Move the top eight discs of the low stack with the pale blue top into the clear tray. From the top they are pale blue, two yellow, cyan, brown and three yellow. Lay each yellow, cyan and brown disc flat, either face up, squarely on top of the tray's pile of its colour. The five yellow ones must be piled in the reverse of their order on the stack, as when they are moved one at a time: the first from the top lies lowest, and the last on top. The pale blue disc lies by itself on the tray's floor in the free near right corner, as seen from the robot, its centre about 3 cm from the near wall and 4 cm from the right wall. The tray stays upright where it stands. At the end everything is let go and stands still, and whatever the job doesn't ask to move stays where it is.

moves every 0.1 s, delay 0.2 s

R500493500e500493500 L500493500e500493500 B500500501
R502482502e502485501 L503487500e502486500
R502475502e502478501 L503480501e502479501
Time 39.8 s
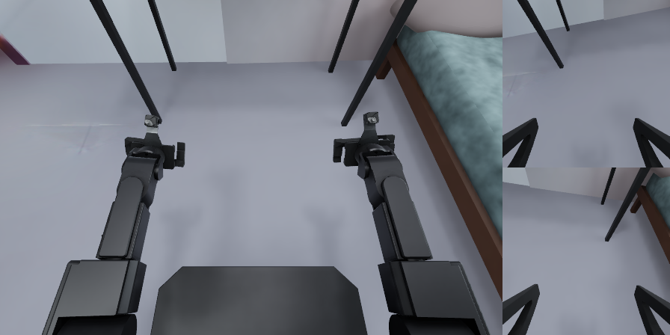C560 R570631346511553584599484497100e573607228 L430634346490556582598518499099e425607229

R501470501e501473501 L502474500e501474500
R501466501e501469500 L501469500e501470500
R501462501e501465501 L502466500e501466500
R501460502e501462501 L502461501e501462501
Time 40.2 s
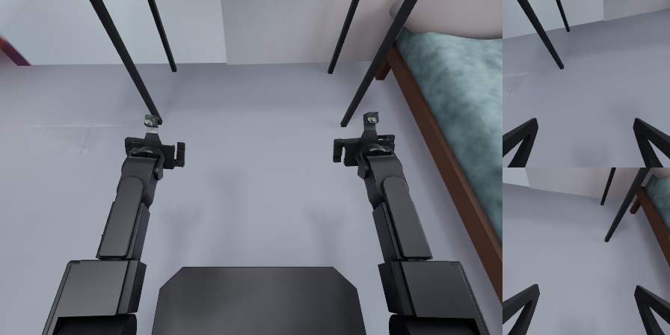C560 R574631345510553584599484498100e578607227 L434634344490556582598518500099e429607227

R500456502e500458501 L503459502e502458501
R500455502e500454500 L501459502e502454500
R501455502e500450500 L500460501e502450500
R501455502e499446500 L501459501e503447499
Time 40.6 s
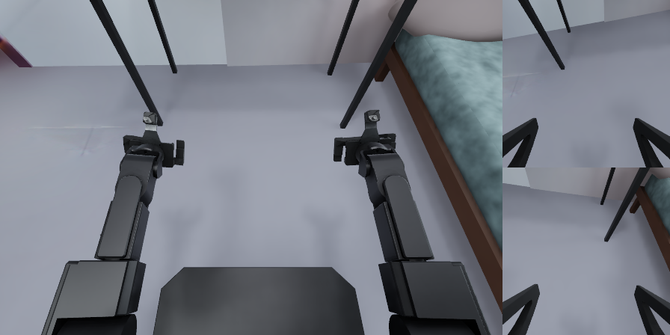C560 R574626348510554584599484499100e580605230 L434629346488557582598518502099e431605229

R501455502e497443499 L502459501e504443499
R500455503e496439499 L503459501e506440499
R500454503e495435499 L503459502e507436499
R501461504e494439499 L503465502e508439499
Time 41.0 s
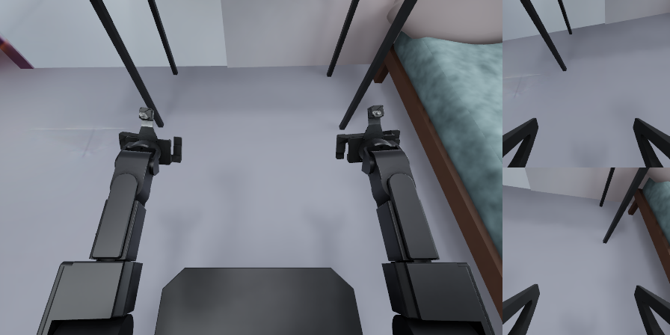C560 R576624348510554583599484498100e583606231 L436626347488557582598518502099e431606230

R501466504e493442499 L502472502e509443499
R502466503e492438499 L502470502e510439499
R501468503e492441499 L502473501e510442499
R501465503e492437499 L502469502e510438499
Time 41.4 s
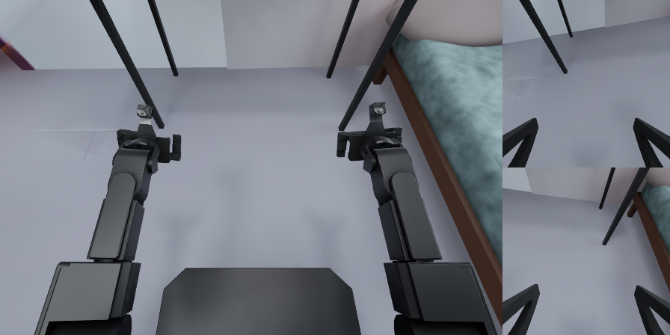C560 R572622346511554584599484498100e579605230 L433624347489556582598518501099e426605230

R501468503e492440499 L502472501e510441499
R501464503e492436499 L502468502e510437499
R501467503e492439499 L502471502e510440499
R501470504e492442499 L502474502e510443499
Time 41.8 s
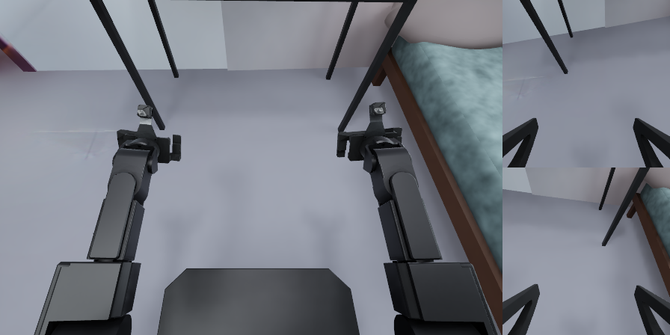C559 R575620347509554584599484500100e584604230 L435623344487557582598518503099e431603228

R501466503e492438499 L502470502e509439499
R501468503e492441499 L502473501e509442499
R501464503e492437499 L502469502e510438499
R501468503e492440499 L502473501e510441499
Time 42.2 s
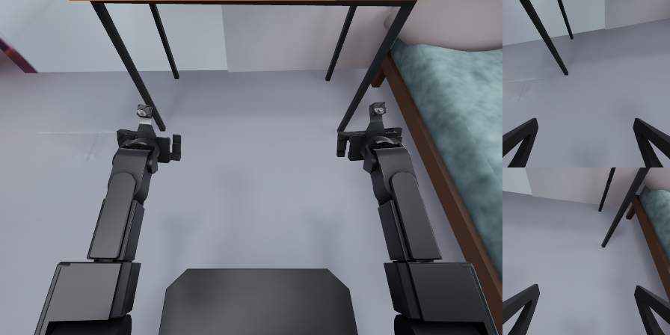C560 R573622346511554584599484497100e579606229 L433625347490556582598518500099e426605231

R501464503e492436499 L502469502e510437499
R501468503e492439498 L501472501e509440499
R501470504e492442499 L502474502e510443499
R501466503e492438499 L502471502e510439499
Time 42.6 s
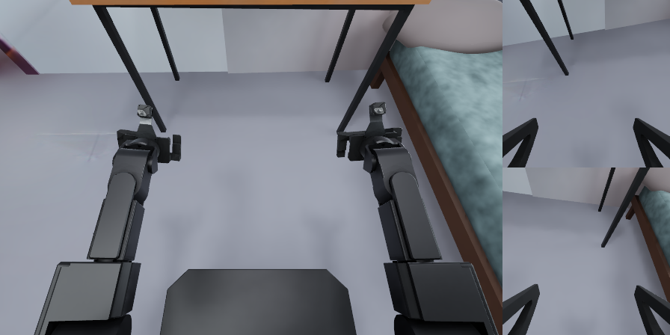C560 R576619345510554583599484498100e583603229 L436622345489556582598518501099e430603229

R501468503e492441499 L501473501e509442499
R501464503e492437499 L502469502e509438499
R501469503e492440498 L502473501e510441499
R501464503e492436499 L502469502e510437499
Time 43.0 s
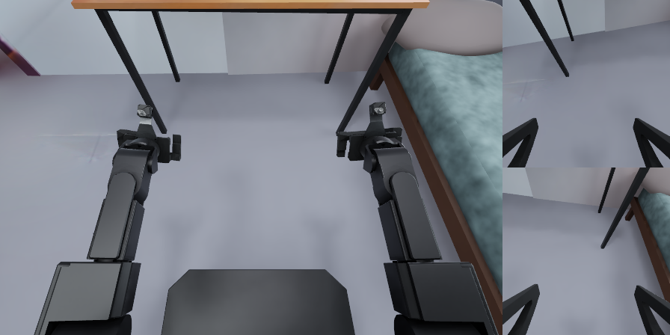C560 R576621349510554584599484498100e583604232 L436623349489556582598518501099e430604233

R501467503e492439499 L502472502e510440499
R501470503e492442499 L502474502e510443499
R501466503e492438498 L501471502e510439499
R502469503e492441499 L502473501e510442499
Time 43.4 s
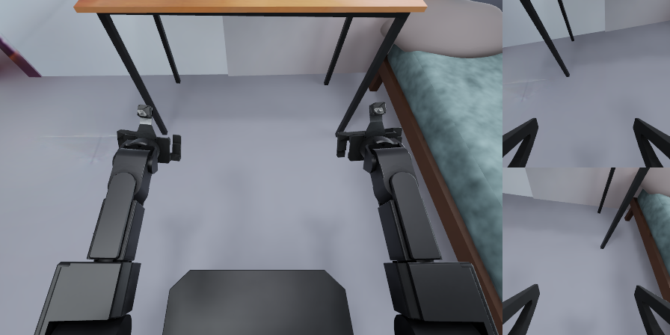C560 R574622351511554584599484498100e581606234 L435625351489556582598518501099e428606235

R501465503e492437499 L501469502e510438499
R502468503e492440499 L501472501e510441499
R501464503e492436498 L501468502e510437499
R502467503e492439498 L501472502e510440499
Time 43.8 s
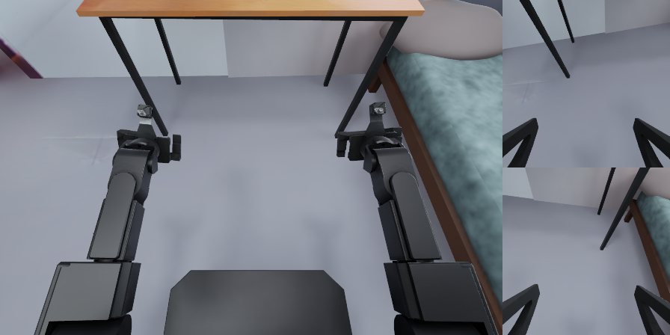C560 R575619347510554584599484499100e582603230 L435622346488556582598518502099e430603229

R501470503e492442498 L501474502e510443499
R502466503e492438498 L501470502e510439499
R502469503e492441499 L502473501e510442499
R502465503e492437499 L501469502e510438499
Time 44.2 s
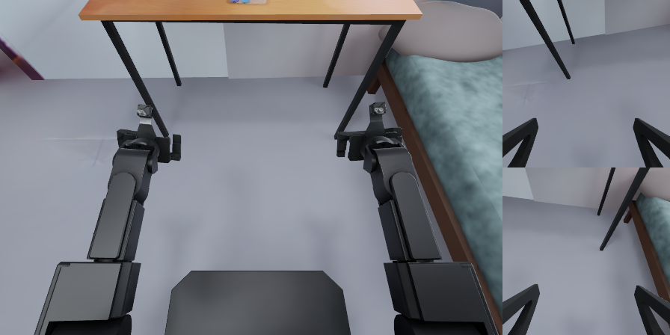C560 R574620351510554584599484499100e582604234 L434623349488556582598518502099e429604233

R502468503e492440499 L501473501e510441499
R501464503e492436498 L501468502e510437499
R502468503e492439499 L501472501e510440499
R501470503e492442498 L501474502e510443499
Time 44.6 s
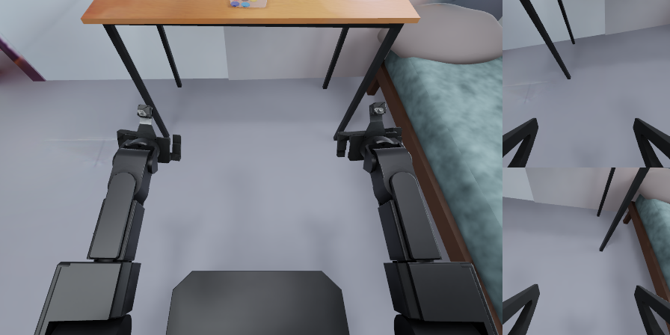C560 R574621349511554584599484498100e581605232 L435624349489556582598518501099e428605233

R501467503e492438498 L501470502e510439499
R502469503e492441499 L501473501e510442499
R501464503e492437499 L501469502e510438499
R502468503e492440499 L501473501e510441499
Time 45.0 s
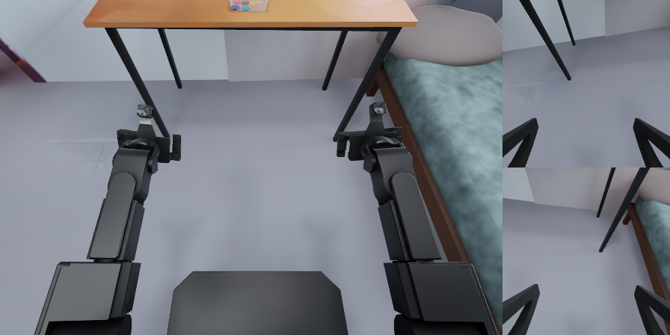C560 R576618348510554584599484498100e584602231 L437621347489556582598518501099e431602231

R501464503e492436498 L501469502e510437499
R502467503e492439499 L501472502e510440499
R501470503e492442498 L502474502e510443499
R502466503e492438499 L501471502e510439499
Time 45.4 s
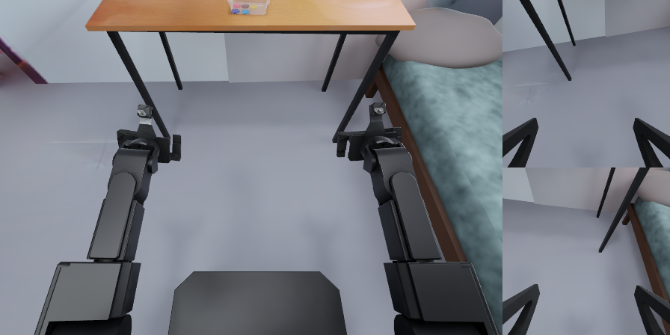C560 R572621348510554584599484499100e579605232 L432624347488556582598518502099e426605231

R502469503e492441499 L502473501e510442499
R502465503e492437498 L501469502e510438499
R502468503e492440498 L502472501e510441499
R502464503e492436499 L501468502e510437499
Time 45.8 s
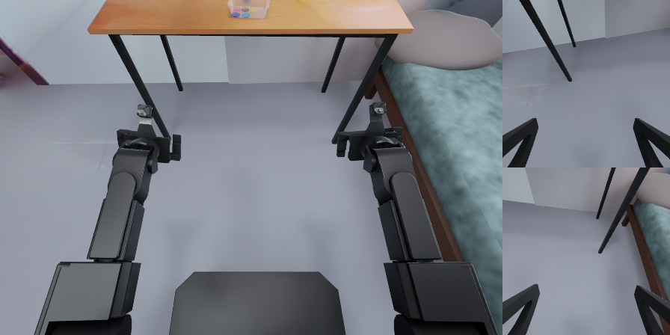C560 R574619344511554584599484498100e580603227 L434622344489556582598518501099e428602228

R502468503e492439498 L501472502e509440499
R502470503e492442498 L502474502e510443499
R502466503e492438499 L502470502e510439499
R502468503e492441498 L502473501e510442499
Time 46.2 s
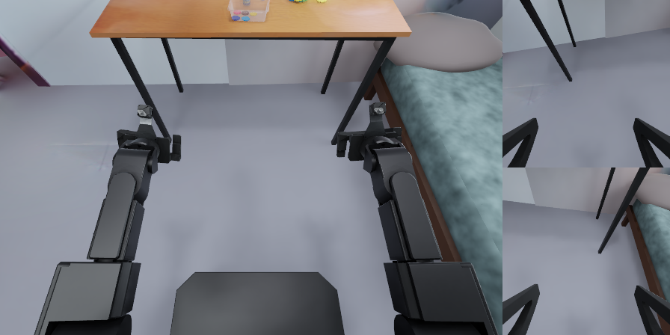C560 R574618348510554584599484498100e582602231 L435621347489556582598518502099e429602231

R502465503e492437499 L501469502e509438499
R502468503e492440499 L501473501e510441499
R501464503e492436498 L502469502e510437499
R502468503e492439498 L501472501e510440499
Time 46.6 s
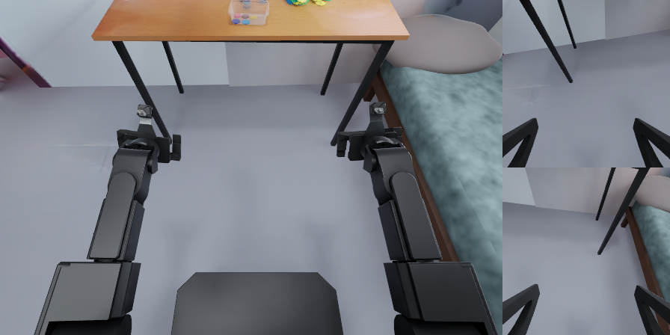C559 R574620351510554584599484498100e581604234 L434623350489556582598518501099e429604234

R501470503e492442498 L502475502e510443499
R502467503e492438498 L501471502e510439499
R502469503e492441499 L502473501e510442499
R502464503e492437498 L501469502e510438499
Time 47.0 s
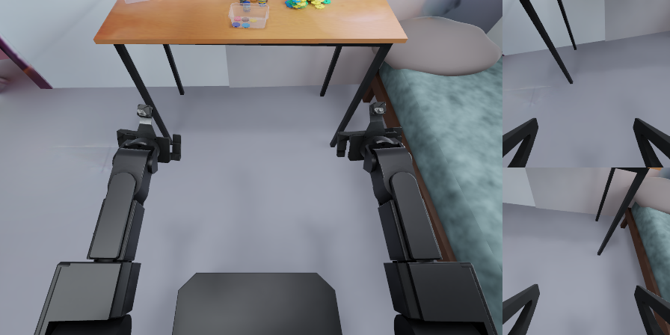C560 R575623350510554584599484498100e582607233 L435626350489556582598518501099e429607234

R502468503e492440498 L501473501e510441499
R502464503e492436498 L501468502e510437499
R502468503e492439498 L501472501e510440499
R501470503e492442498 L502474502e510443499
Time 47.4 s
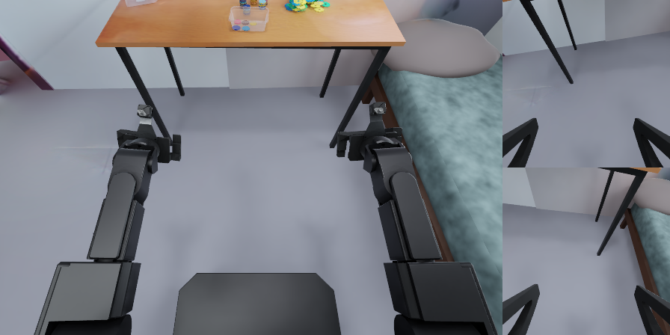C561 R576622344511554584599484497100e582606227 L436625345490556582598518500099e429606228

R502467503e492438498 L501471502e510439499
R502469503e492441499 L502473501e510442499
R501465503e492437498 L501469502e510438499
R502468503e492440498 L501473501e510441499
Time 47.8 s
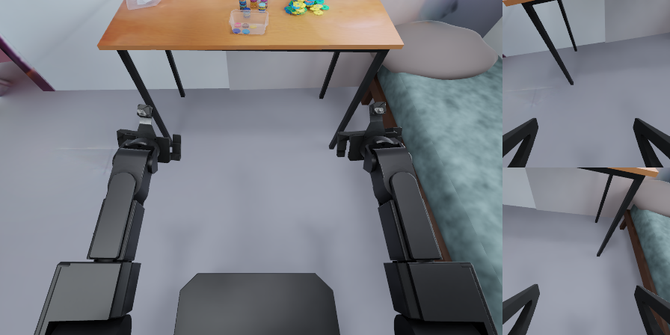C560 R573623346511554584599484498100e579607229 L433626346489556582598518501099e426607230

R501464503e492436498 L501469502e510437499
R502468503e492439498 L501472501e510440499
R501470503e492442499 L501474502e510443499
R502467503e492438498 L501471502e510439499
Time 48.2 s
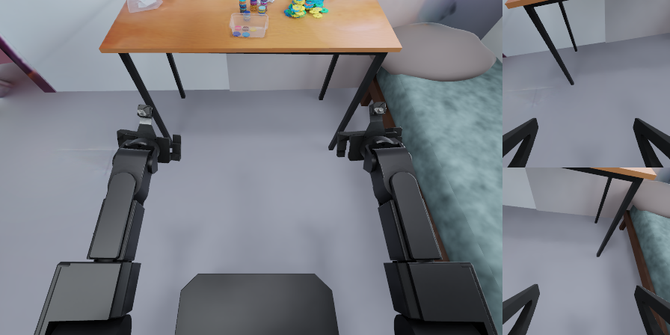C560 R576620348510554584599484498100e584604232 L437623347489556582598518502099e431604231

R501469503e492441498 L501473501e510442499
R501464503e492437498 L502469502e510438499
R501468503e492440498 L501473501e510441499
R501464503e492436498 L501469502e510437499
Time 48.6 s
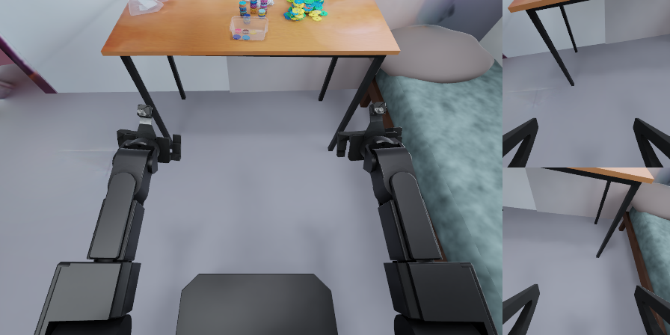C560 R573621346511554584599484497100e580605229 L434624347489556582598518501099e427605231

R502468503e492439498 L501472501e510440499
R501470503e492442498 L501474502e510443499
R502467503e492438498 L501471502e510439499
R502469503e492441499 L502473501e510442499
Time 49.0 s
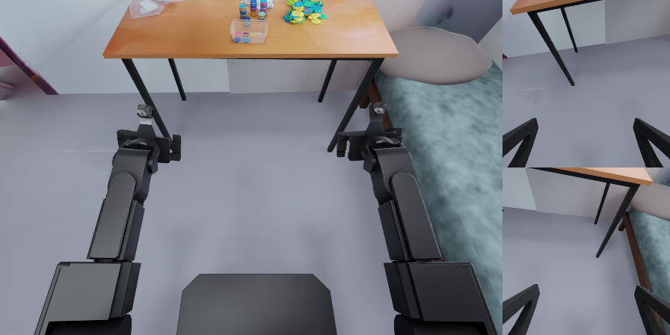C560 R574622348510554584599484498100e581606231 L434625347489556582598518502099e428606230

R501464503e492437498 L501469502e510438499
R502468503e492440498 L501473501e510441499
R501464503e492436498 L501469502e510437499
R502468503e492439498 L501472501e510440499
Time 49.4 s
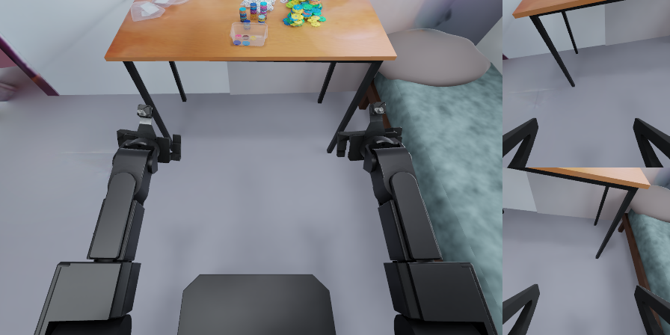C560 R575620347511554584599484498100e582604230 L435623347489556582598518501099e429603231

R501470503e492442498 L501475502e510443499
R502467503e492438498 L501471502e510439499
R502469503e492441499 L501473501e510442499
R501464503e492437498 L501469501e510438499
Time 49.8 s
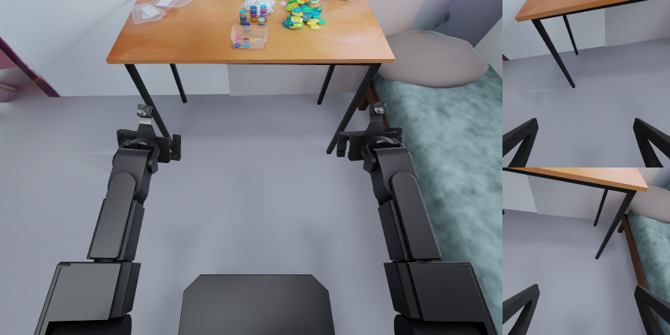C560 R575621349509553584599484500100e584605232 L435623346487556582598518503099e431604229

R502468503e492440498 L501472501e510441499
R501469503e492442498 L501474502e510442499
R502473503e492445498 L501477501e510445499
R502474503e492448498 L502479501e510448499
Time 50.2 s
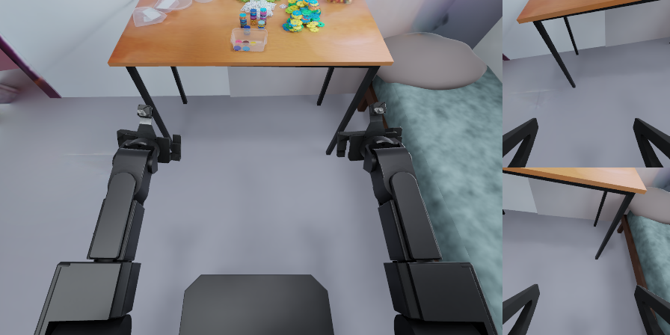C560 R573621349510554584599484498100e580605233 L433624349489556582598518502099e427605232

R502478502e492450498 L502483501e509451499
R502480501e493453499 L502485500e509454499
R502481501e494456499 L501485500e508457499
R503481501e495459499 L501484500e508459499
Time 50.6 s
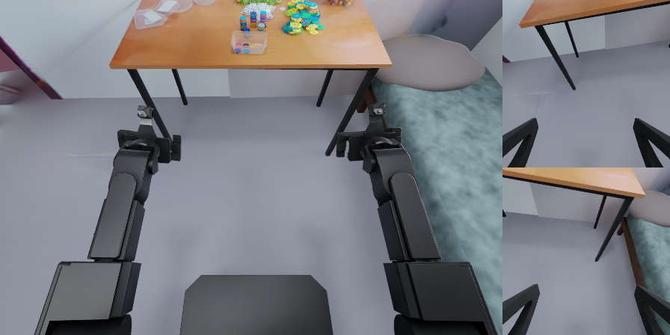C560 R573622352510552585599484499100e580605235 L433625352489555583598518501099e428604235

R502482500e495462499 L502485500e508462499
R502482500e495465499 L503484500e508465499
R501483500e495468499 L502484500e506468499
R500483500e495471499 L499483500e504470499
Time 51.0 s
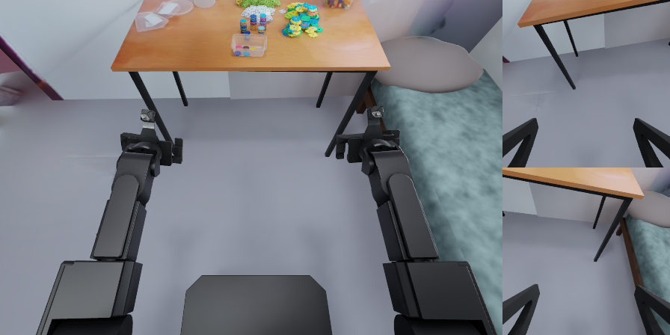C560 R575625350510552585598483499100e581605232 L435629349490556582598518500099e430605232

R498484500e496473499 L499484500e503473499
R499483500e497476500 L499484499e503476499
R500484500e498478500 L500484499e502479499
R500483500e499481500 L500483500e501481500
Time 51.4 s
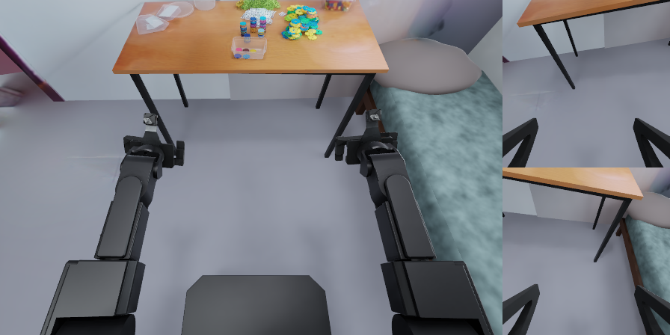C560 R578626348512553584598483496100e581604231 L438631350491556582598518498099e431604234

R499486500e499484500 L500485501e500484500
R500488501e499487500 L500489500e500487500
R499491501e499490500 L500492500e500490500
R500495500 L500495500
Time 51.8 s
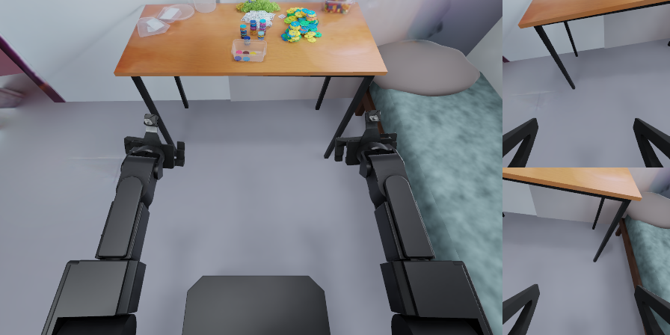C560 R575623346511553584599483498100e579602228 L434628346490556582598518500099e429601229

R499497500 L500496501
hold
R499498501
R499498501
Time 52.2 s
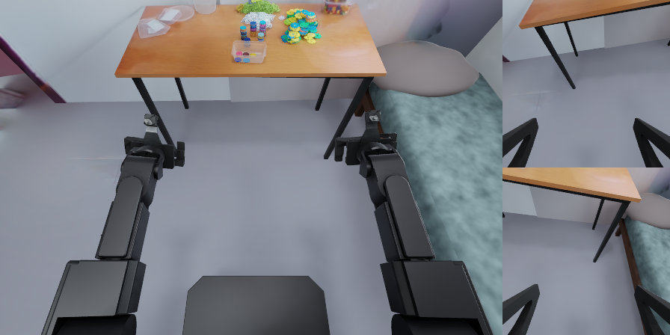C561 R577627342512553584598483497100e580605224 L437631343491556582598518499099e430605227

R499498501
B505500500
B510499500
B515499500
B519499500
B521499500
B521498500
B521498500
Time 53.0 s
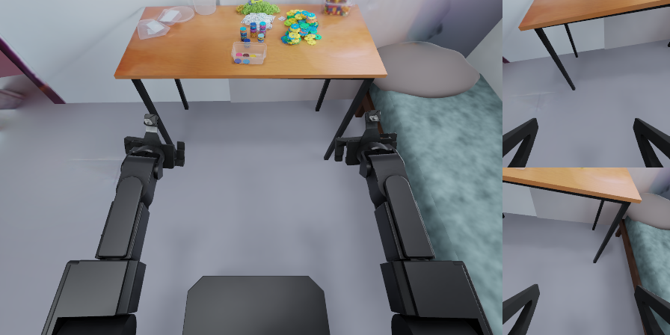C560 R579631351510553584599483499100e585609233 L439635348489556582598518501099e435609232

B521498500
B521498501
B521498500
B521498500
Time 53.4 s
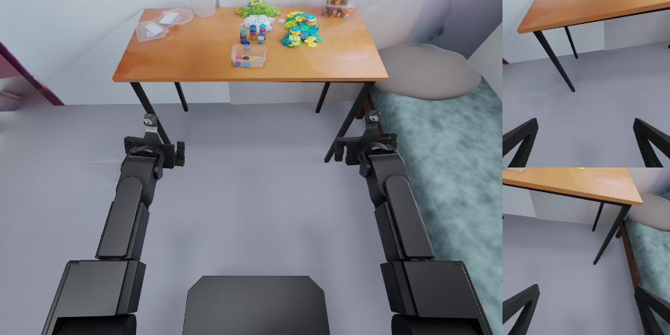C560 R577629350511553584599483498100e582607232 L437633349490556582598518500099e432607232

B520498500
B520498500
B520498500
B521499500
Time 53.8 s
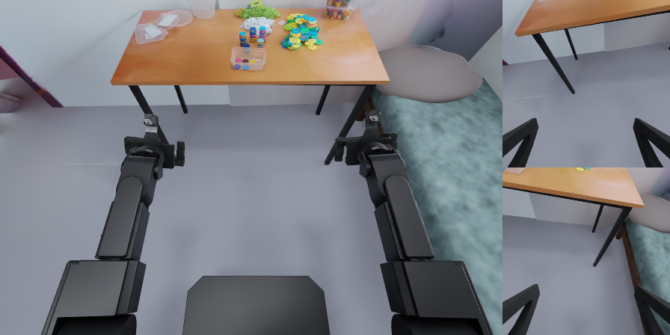C560 R579623351511553584599483498100e584601234 L438627351490556582598518500099e433601234

B521499500
B521499500
B521498500
B521498500
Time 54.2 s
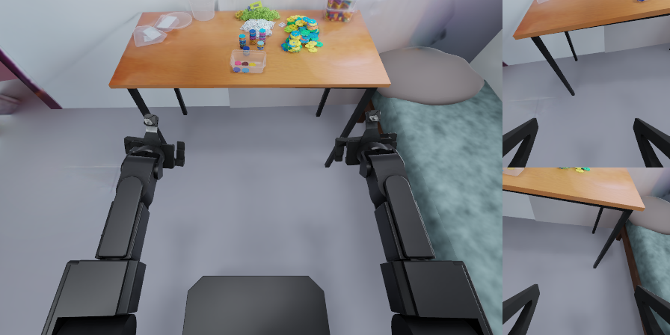C559 R577624352510553584599483499100e582602234 L436628350489556582598518501099e432602233

B521498500
B521498500
B521498500
B521498500
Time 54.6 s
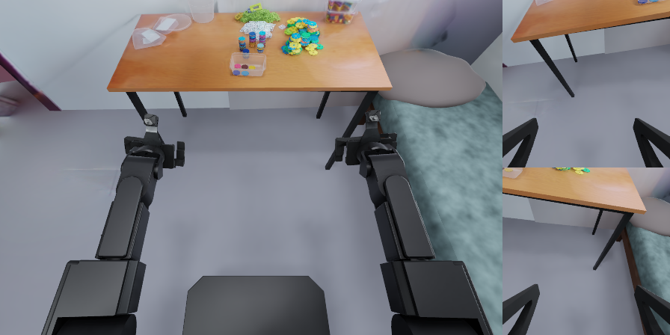C559 R576626351510553584599483498100e582604233 L436630350490556582598518501099e432603233

B521498500
B521498500
B521498500
B520498500
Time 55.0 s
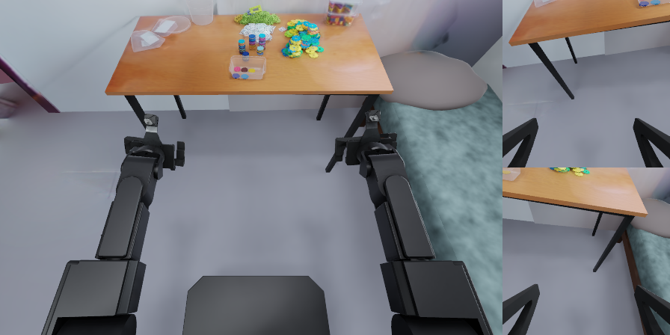C559 R575629352511553584599483498100e579607234 L435633352490556582598518500099e429607235

B520498500
B520498500
B521498500
B521498500
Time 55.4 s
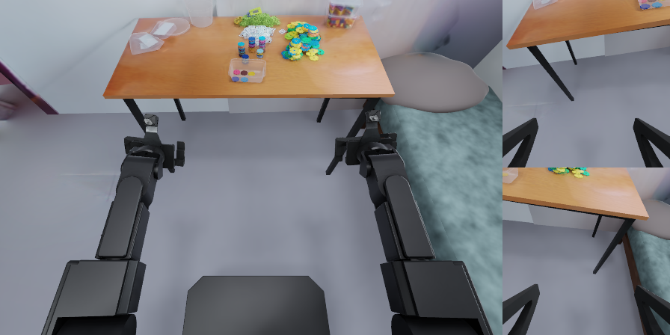C560 R575629351511553584599483498100e580607233 L435633350490556582598518500099e430607234

B521498500
B521498500
B521498500
B521499500
